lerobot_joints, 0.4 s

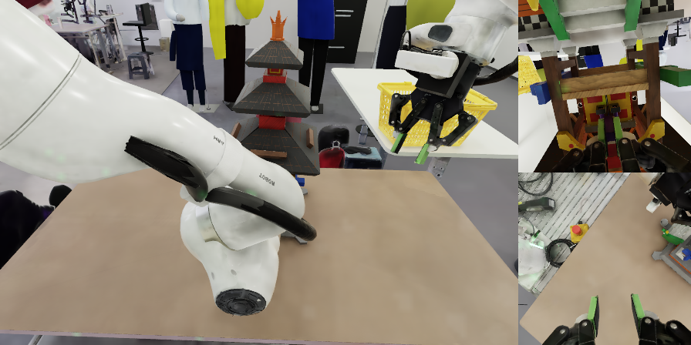R joints 40 -27 -23 -122 11 90 -110, 353 -248 315, -25 28 -93, 75 66 0, 42. L joints -39 2 -20 -142 118 117 33, 448 4 167, 98 -10 -14, 10 99 -1, 12. Camera -101 18 577, 82 1 -57, 3 -100 2
{"right_j1.pos": 39.8, "right_j2.pos": -26.5, "right_j3.pos": -23.4, "right_j4.pos": -122.2, "right_j5.pos": 10.9, "right_j6.pos": 89.6, "right_j7.pos": -109.8, "right_grip.pos": 48, "left_j1.pos": -38.9, "left_j2.pos": 1.9, "left_j3.pos": -20.3, "left_j4.pos": -141.9, "left_j5.pos": 117.6, "left_j6.pos": 116.6, "left_j7.pos": 32.6, "left_grip.pos": 14}

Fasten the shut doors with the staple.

{"right_j1.pos": 39.8, "right_j2.pos": -26.5, "right_j3.pos": -23.4, "right_j4.pos": -122.2, "right_j5.pos": 10.9, "right_j6.pos": 89.6, "right_j7.pos": -109.8, "right_grip.pos": 48, "left_j1.pos": -39.1, "left_j2.pos": 2.9, "left_j3.pos": -20.3, "left_j4.pos": -141.9, "left_j5.pos": 118.1, "left_j6.pos": 115.8, "left_j7.pos": 31.8, "left_grip.pos": 0}
